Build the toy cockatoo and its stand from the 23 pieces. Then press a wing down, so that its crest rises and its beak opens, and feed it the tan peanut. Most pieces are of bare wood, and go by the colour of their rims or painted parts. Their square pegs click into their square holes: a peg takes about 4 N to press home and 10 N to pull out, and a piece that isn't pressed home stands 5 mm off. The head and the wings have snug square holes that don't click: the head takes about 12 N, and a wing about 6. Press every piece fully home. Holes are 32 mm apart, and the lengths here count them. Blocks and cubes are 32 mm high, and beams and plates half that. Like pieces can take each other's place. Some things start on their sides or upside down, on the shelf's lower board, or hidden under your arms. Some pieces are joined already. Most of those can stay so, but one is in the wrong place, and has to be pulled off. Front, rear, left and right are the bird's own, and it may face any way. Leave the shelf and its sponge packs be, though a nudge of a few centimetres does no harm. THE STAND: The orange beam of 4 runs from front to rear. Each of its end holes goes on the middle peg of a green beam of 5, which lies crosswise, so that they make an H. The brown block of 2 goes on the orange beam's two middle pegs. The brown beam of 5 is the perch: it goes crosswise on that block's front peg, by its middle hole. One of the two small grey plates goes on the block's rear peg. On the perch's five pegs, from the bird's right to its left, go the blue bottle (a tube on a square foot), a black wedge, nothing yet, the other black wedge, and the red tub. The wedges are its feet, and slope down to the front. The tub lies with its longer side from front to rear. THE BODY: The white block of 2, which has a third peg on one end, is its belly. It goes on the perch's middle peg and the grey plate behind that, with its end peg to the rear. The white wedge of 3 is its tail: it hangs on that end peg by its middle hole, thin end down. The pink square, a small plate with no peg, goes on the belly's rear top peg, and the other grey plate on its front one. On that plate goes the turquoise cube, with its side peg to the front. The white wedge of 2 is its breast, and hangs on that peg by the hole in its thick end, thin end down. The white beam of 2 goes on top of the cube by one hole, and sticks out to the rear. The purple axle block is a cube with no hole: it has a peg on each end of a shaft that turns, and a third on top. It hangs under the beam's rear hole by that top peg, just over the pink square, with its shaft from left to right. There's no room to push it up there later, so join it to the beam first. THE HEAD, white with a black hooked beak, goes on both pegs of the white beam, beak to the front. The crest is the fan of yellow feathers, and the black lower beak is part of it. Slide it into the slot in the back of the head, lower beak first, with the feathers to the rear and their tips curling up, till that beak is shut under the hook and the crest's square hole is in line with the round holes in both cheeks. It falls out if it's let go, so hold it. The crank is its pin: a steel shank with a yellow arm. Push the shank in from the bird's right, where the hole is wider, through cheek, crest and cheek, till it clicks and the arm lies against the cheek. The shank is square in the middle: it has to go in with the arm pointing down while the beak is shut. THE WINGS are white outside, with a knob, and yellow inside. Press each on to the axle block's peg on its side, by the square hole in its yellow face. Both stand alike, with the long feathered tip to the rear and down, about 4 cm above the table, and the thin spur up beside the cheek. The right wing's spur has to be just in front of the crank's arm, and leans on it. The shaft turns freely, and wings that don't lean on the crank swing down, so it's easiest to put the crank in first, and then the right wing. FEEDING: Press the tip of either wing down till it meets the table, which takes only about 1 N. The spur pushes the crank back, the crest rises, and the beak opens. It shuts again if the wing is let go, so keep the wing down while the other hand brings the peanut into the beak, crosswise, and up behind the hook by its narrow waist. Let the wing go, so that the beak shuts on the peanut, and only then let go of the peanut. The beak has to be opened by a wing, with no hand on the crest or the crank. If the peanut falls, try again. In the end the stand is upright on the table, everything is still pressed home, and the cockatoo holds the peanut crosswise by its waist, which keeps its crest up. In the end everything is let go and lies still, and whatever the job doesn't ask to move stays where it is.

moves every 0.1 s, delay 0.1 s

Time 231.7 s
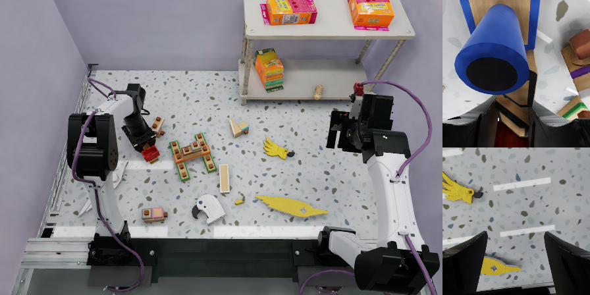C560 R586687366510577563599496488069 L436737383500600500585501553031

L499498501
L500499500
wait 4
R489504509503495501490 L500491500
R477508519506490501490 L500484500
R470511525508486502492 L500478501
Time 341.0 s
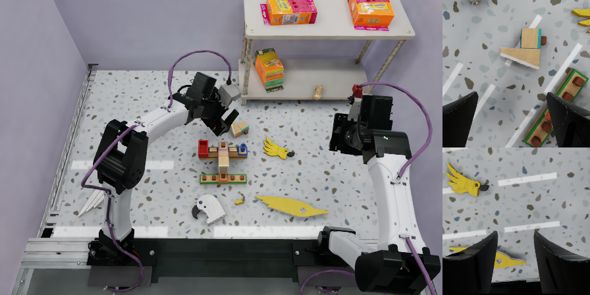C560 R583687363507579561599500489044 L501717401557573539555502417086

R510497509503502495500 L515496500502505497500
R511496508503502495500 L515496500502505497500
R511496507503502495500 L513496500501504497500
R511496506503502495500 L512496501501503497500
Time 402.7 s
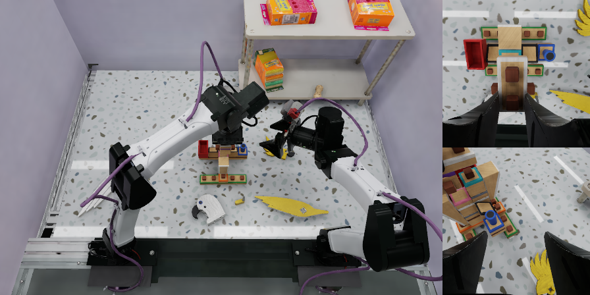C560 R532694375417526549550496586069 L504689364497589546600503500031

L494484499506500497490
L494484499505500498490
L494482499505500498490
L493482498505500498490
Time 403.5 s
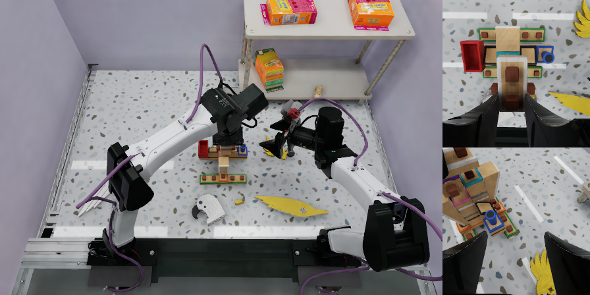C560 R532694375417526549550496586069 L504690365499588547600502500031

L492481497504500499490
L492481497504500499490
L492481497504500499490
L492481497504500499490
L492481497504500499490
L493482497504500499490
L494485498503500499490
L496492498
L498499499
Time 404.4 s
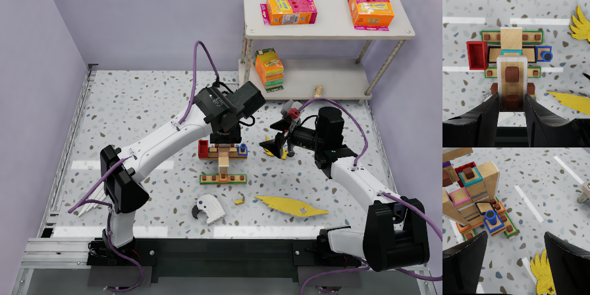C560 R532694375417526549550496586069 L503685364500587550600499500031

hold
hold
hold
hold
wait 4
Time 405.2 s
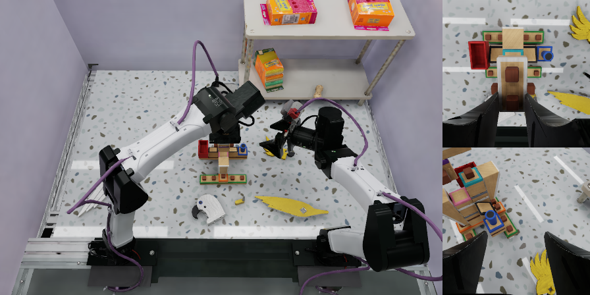C560 R532694375417526549550496586069 L503685364500587550600500500031

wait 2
L501503500
L501506500
L501510500
L501513500
L502512501
L504508502502500498490
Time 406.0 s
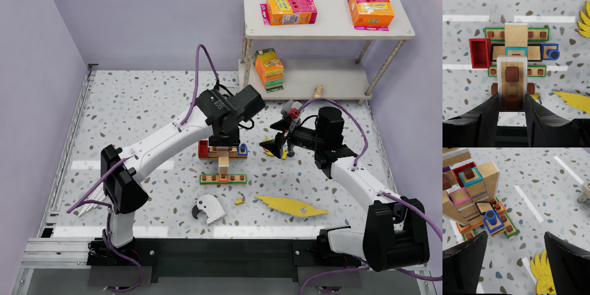C560 R532694375417526549550496586069 L502689363497588548600503500031

L504504503503500497490
L505502505503500496490
L504502507503500496490
L503501507502500497490
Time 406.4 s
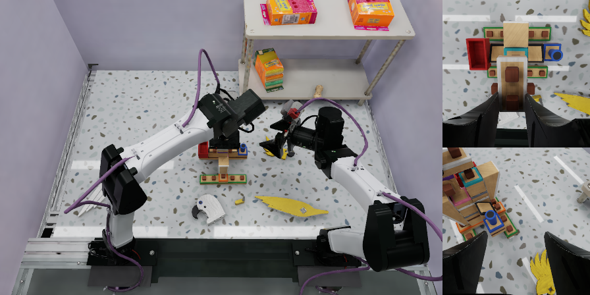C560 R532694375417526549550496586069 L502691363497587548600503500031

L502502506502500497490
L501503505
L501503504
L501500504
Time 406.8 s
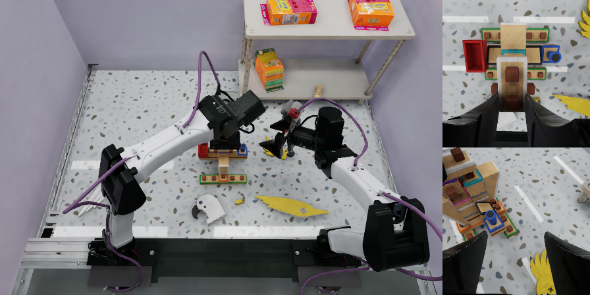C560 R532694375417526549550496586069 L503693363498587549600502500031

L501498505
L500498504
L500498504
L500498504
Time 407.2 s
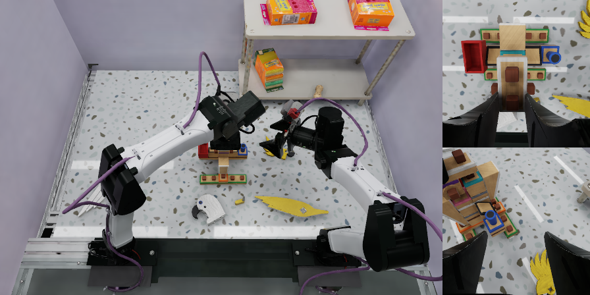C560 R532694375417526549550496586069 L503693364498587549600502500031

L500498504
L500498504
L500498504
L500498504
L500498503
L500498502
hold
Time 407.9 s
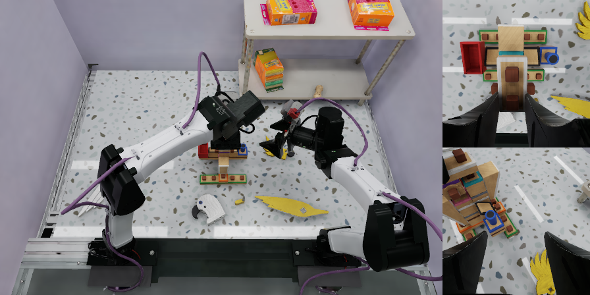C560 R532694375417526549550496586069 L503693364500587550600501500031

hold
hold
hold
hold
hold
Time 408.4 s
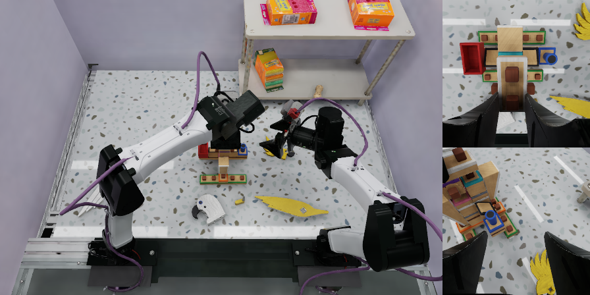C560 R532694375417526549550496586069 L503692364500586551600500499031

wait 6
L499500501
L497499502
L498499502
hold
L499500501
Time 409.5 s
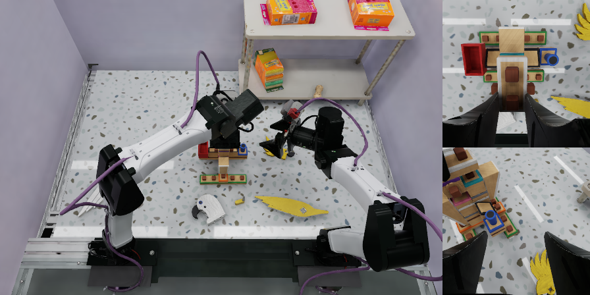C560 R532694375417526549550496586069 L503692365500587550600500499031

L500500500
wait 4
L500502501499499501490
L500505501
L500506501
L500507501499500502490
L501508501
L501509501
L500511501
L500514500500500500490
L500512500
L501507500
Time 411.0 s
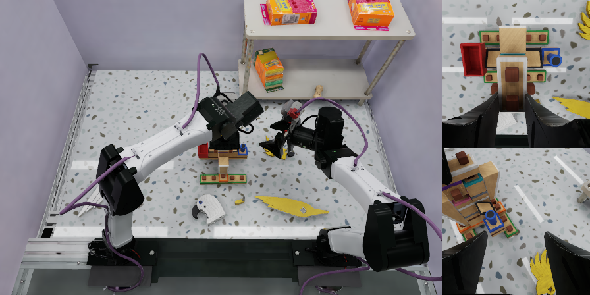C560 R532694375417526549550496586070 L503695364499587550600501499031

hold
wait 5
L498511496497499502490
L496521493493499503490
L494528489491499506490
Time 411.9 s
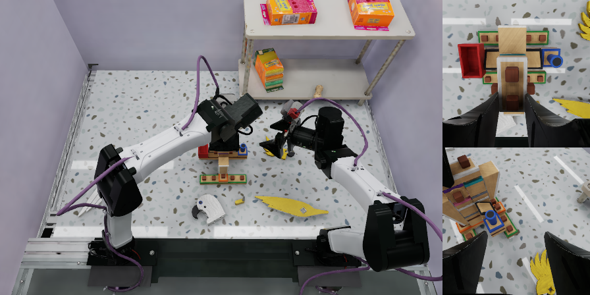C560 R532694375417526549550496586070 L503696364500587550600500499031

L491534484490500508490
L492530485490500510490
L492530485489500512490
L492529486487500511490
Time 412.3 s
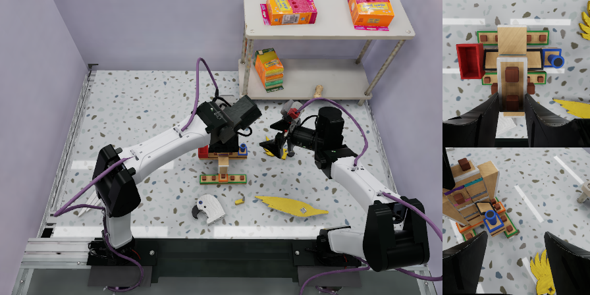C560 R532694375417526549550496586070 L502697364501586550600500499031

L492528488485499510490
L491528488487499508490
L492529486488499506490
L497513495495499502490
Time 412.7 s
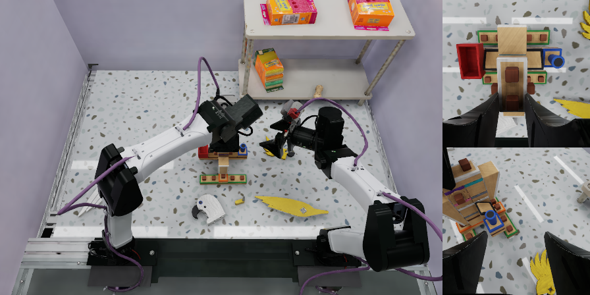C560 R532694375417526549550496586070 L503697364500587550600501499031

L501497502501498499490
L501497502
L501496501
L501497501
L501497501
L501497501
L501497501
L501497501
L501497501
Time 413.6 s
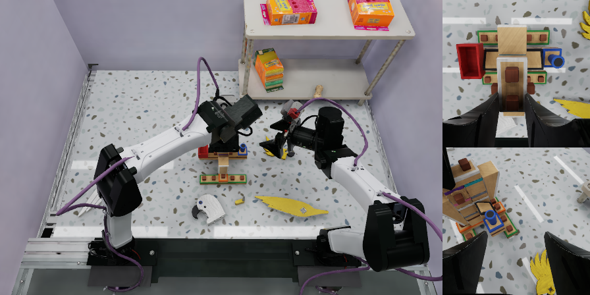C560 R532694375417526549550496586070 L502697364500587550600501499031

L501497501
L503497503
L502498503
L503498503
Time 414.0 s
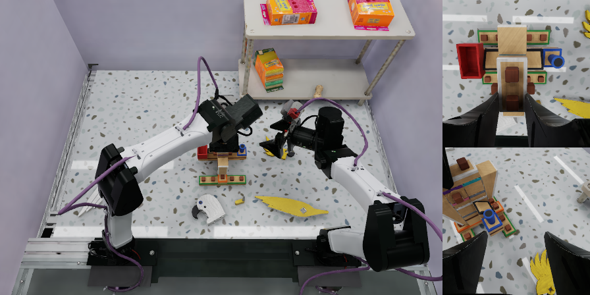C560 R532694375417526549550496586070 L502697364498587549600501501031

L503498503
L503498503
L503498503
L503498503
L502498502
L502498502
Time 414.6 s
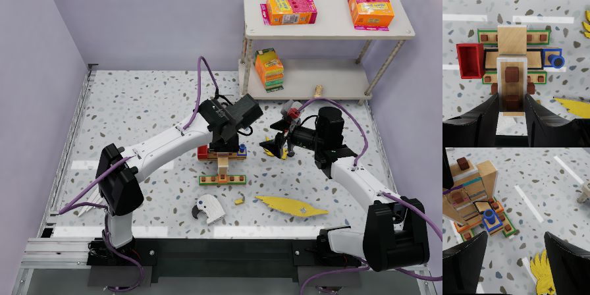C560 R532694375417526549550496586070 L502697364498587548600501501031

L502498502
L502498502
L502498502
L502498502
L502498502
L502498502
L502498502
L502498502
L502498502
L502499502
L501499502
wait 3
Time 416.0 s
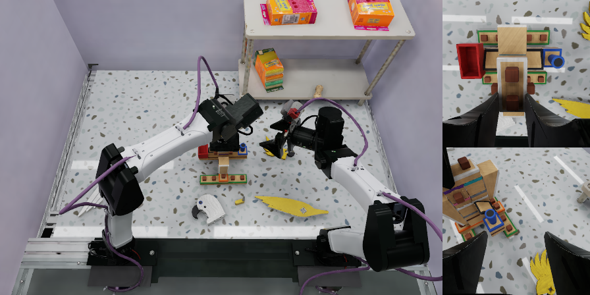C560 R532694375417526549550496586070 L503696364499587549600500501031

hold
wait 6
L499500499500500501540
L500500499500500500540
L500500499500500500538
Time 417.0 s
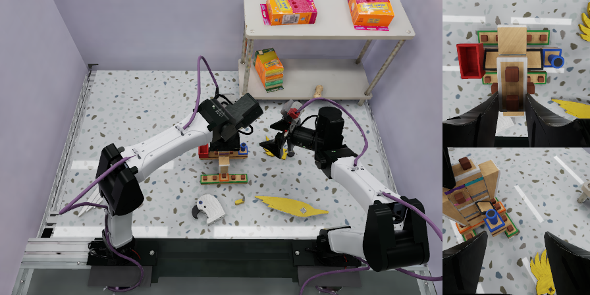C560 R532694375417526549550496586070 L503696365500587550600499501049

L497503498
L495504496499500503500
L494504495498500503500
L493504495498500504500
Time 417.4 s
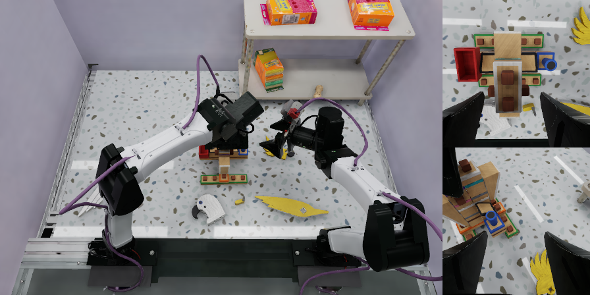C560 R532694375417526549550496586070 L504695366502586551600497501070

L494504495498500503500
L494504495497500503500
L492489492497500503500
L489473488497500503500
L483456484496502505500
L475451479494504508500
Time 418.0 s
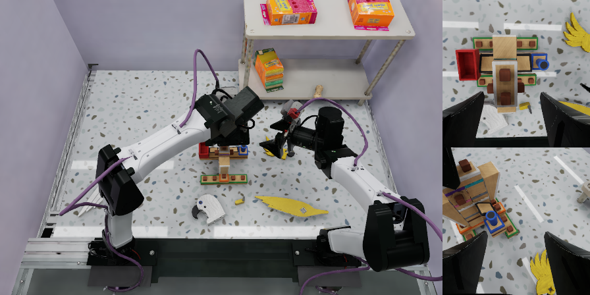C560 R532694375417526549550496586070 L505688367505584553600493501070

L474455479494510510500
L477465482493516512500
L486483488494522514500
L496494493495525513500
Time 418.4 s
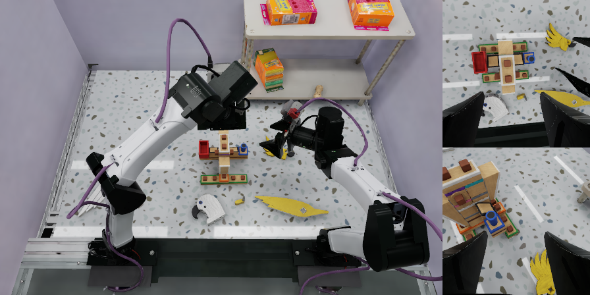C560 R532694375417526549550496586070 L503665366513580559599489493070

L500505493495528515500
L502507492495530514500
L501511491495530515500
L498514489495530516500
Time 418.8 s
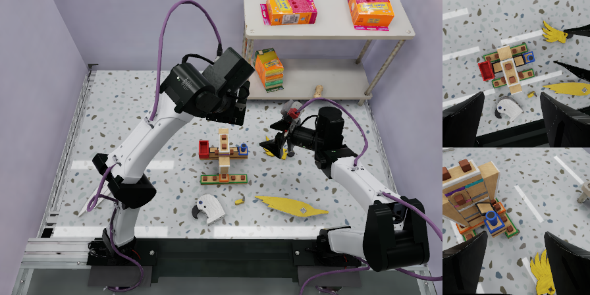C560 R532694375417526549550496586070 L503658366521578559596496471070

L496517486494530517500
L496519485494530517500
L494519484494530517500
L492520483494530517500
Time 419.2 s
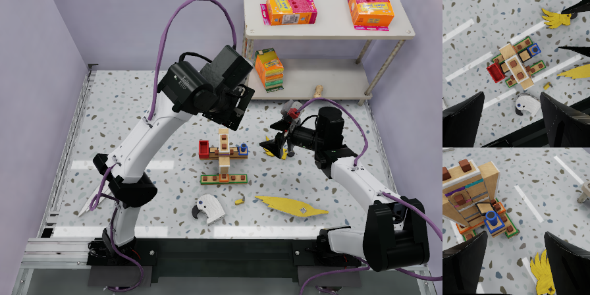C560 R532694375417526549550496586070 L502658365526580554585507448070

L490521481493530517500
L488517479493530516500
L487512478494530514500
L486512477494530514500
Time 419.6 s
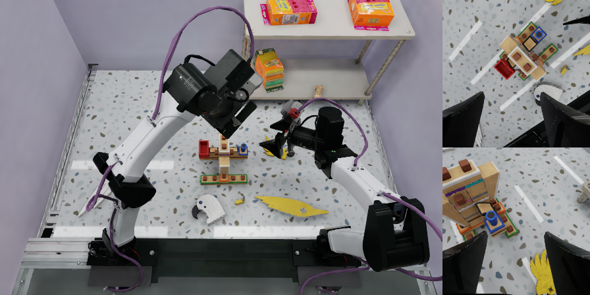C560 R532694375417526549550496586070 L500663363527585546567518428070

L485515475493530514500
L486517475493530514500
L487518475492530513500
L488518475492530512500
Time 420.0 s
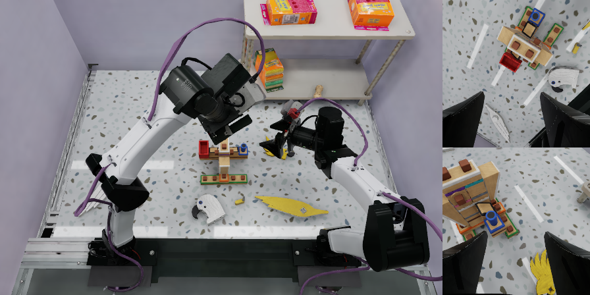C560 R532694375417526549550496586070 L497664360527588539545524414070

L489518475492530511500
L489519474492531511500
L491519474492531510500
L492519474492531510500
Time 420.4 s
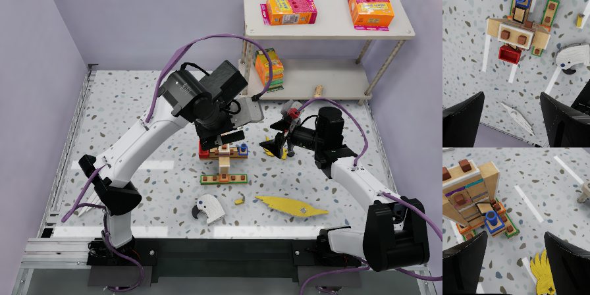C560 R532694375417526549550496586070 L493668356526592530520525405070

L493520474491531509500
L493521473491531508500
L493522472490531508500
L493521470490532507500
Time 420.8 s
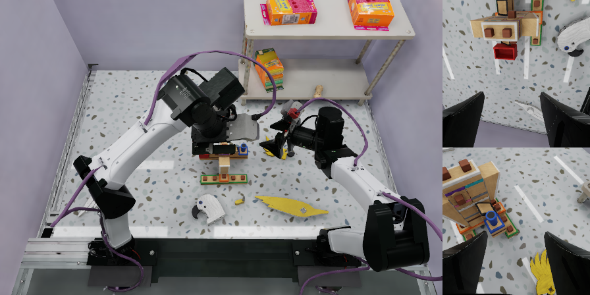C560 R532694375417526549550496586070 L490671354524595521493524403070

L494521469489532507500
L494524467488532507500
L494526465487532507500
L493528462486532507500
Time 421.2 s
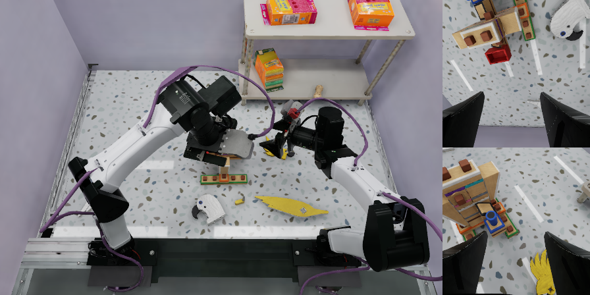C560 R532694375417526549550496586070 L488675350523597512467519408070

L492529460486532506500
L491529458485532506500
L491532456484531505500
L492534456484531505500
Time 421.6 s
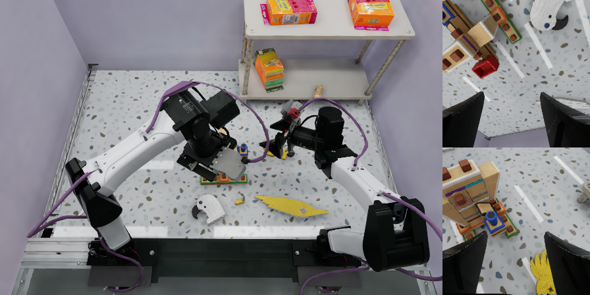C560 R532694375417526549550496586070 L486682345518598501442511419070

L498542458485529503500
L504546460486528501500
L507541466487523499500
L510542469489518498500
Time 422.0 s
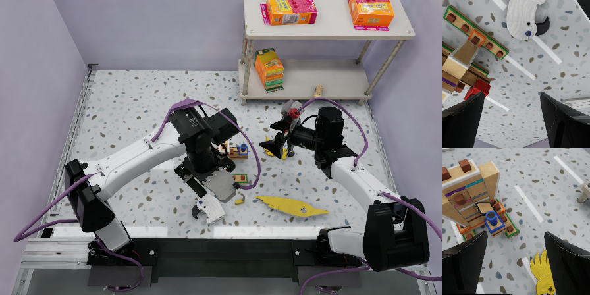C560 R532694375417526549550496586070 L485692338513599490423503436070

L511544471490514498500
L510550469490513499500
L506538472490510500500
L506538474490507500500
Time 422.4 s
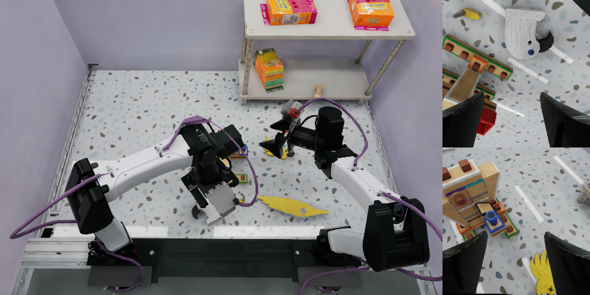C560 R532694375417526549550496586070 L489704335514598486416504446070

L506539475491505500500
L502540474490504502500
L500540473490504503500
L500537475489503503500
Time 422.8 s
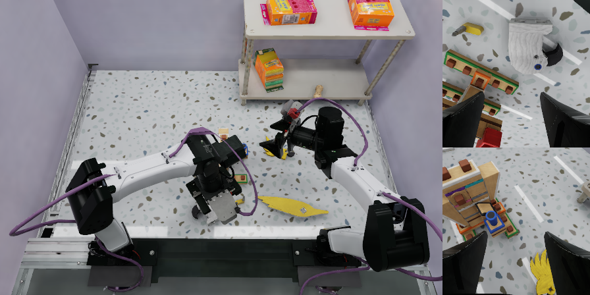C560 R532694375417526549550496586070 L492711334516598487414508450070

L498537475489502504500
L495537474489502506500
L494533474489502506500
L492531474489501506500
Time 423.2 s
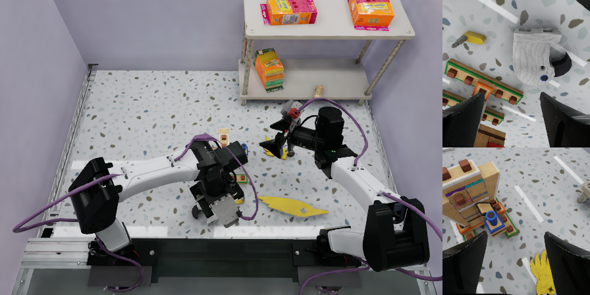C560 R532694375417526549550496586070 L495717334518597487413510452070

L490528474488500507500
L488528474488500507500
L488528473488500508500
L487527473488500508500
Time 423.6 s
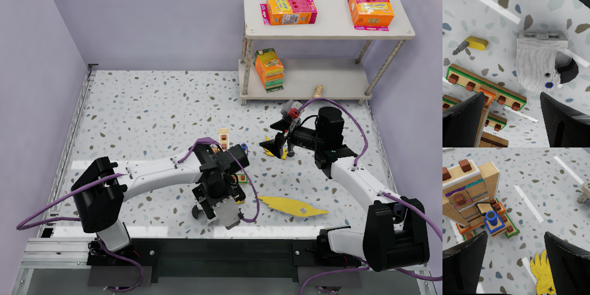C560 R532694375417526549550496586070 L496720334519597488413511452070

L486525472488500508500
L485524473488500508500
L484523473488500508500
L484521473488500508500
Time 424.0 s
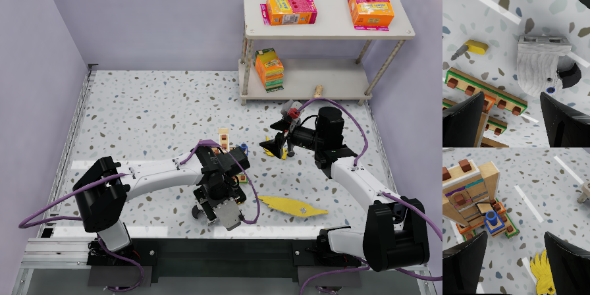C560 R532694375417526549550496586070 L497722333519597488413511452070

L484521473488500508500
L483520473488500509500
L483520473487500509500
L483520473487500509500
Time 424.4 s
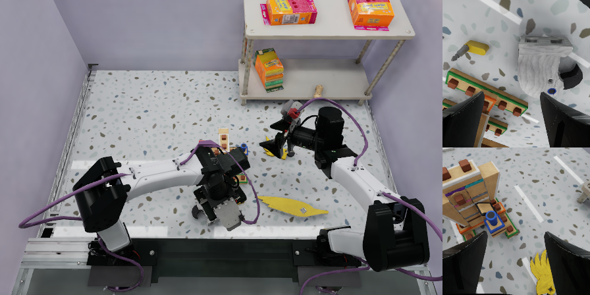C560 R532694375417526549550496586070 L497722333520597488413512452070

L483520473487500509500
L483519473488500509500
L483518473488500508500
L483518474488500508500
L483518474488500508500
L483518474488500508500
L483518474488500508500
L483518474488500508500
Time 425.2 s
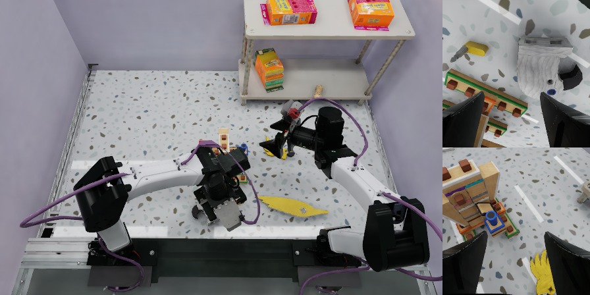C560 R532694375417526549550496586070 L497722333519597487413511452070

L485516476489500508500
L489511482491500506500
L492505488494500504500
L494502493497500502500
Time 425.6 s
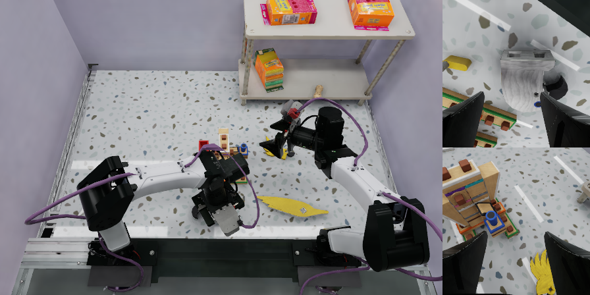C560 R532694375417526549550496586070 L495726329515597480412504452070

L494501494497500502500
L494501495498500502500
L495500496
L495500496
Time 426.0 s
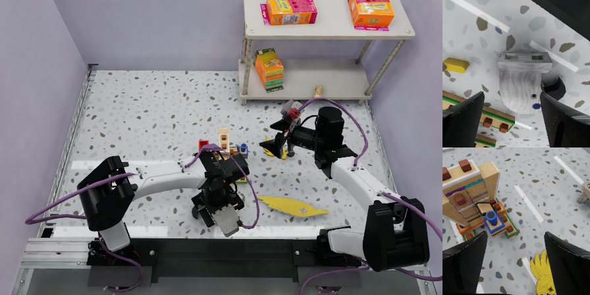C560 R532694375417526549550496586070 L494727328515597479412503452070

L495500496
L495500496
L495500496
L495502494498500502513
L495503494497499502513
L497507494498499501509
L500511495
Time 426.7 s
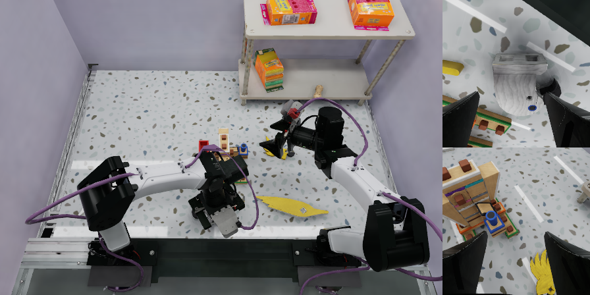C560 R532694375417526549550496586070 L493727327513597477412501452082

L501510497
L505511499
L507511501
L507512501
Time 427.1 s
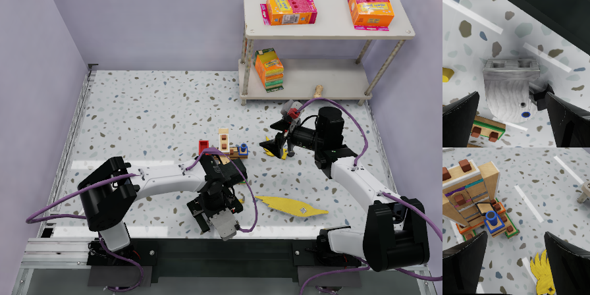C560 R532694375417526549550496586070 L492730325512596476413499451083

L507511501
L507510501
L507510501
L507511501
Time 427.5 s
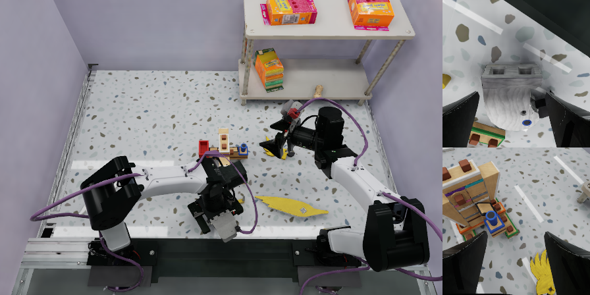C560 R532694375417526549550496586070 L492733325512596476413498451083

L507509501
L506506502
L506503502
L505502502
